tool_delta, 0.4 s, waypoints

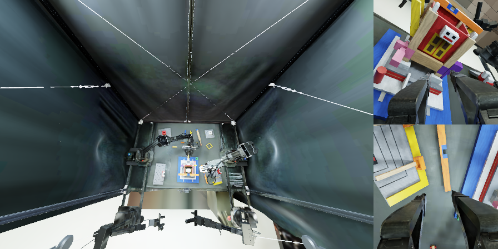R 206 1109 52, 5 99 -11, -99 4 -16, 32. L 30 1113 161, -9 15 -98, -81 -59 -2, 26. Camera 1234, 1 90 43, 100 -1 0

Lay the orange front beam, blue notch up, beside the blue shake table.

R509517553498490491501 L492494479503488559499
